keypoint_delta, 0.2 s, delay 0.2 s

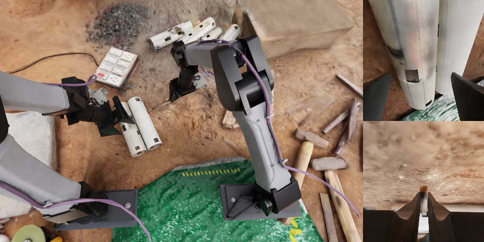R -32 624 348, -19 97 -12, 46 -2 -89, 9. L -219 596 209, 44 87 22, 79 -49 36, 78. Camera 661, 1 93 36, 100 -1 0

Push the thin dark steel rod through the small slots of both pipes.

R500503498499499488492499504 L510529501501503496495503485
